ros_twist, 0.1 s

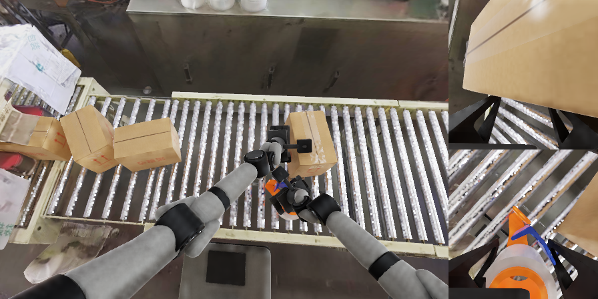R 383 -204 34, 33 28 -90, 66 -75 1, 89. L 555 -214 100, 52 -50 -70, -84 -12 -53, 80. Camera 200 -41 848, 39 6 -92, 6 -100 -4

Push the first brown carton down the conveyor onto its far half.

right_twist: {linear: {x: 0.000, y: 0.000, z: 0.000}, angular: {x: 0.00, y: 0.00, z: 0.00}}
right_gripper: {position: 0.090}
left_twist: {linear: {x: -0.015, y: 0.047, z: -0.008}, angular: {x: 0.03, y: -0.03, z: -0.01}}
left_gripper: {position: 0.080}
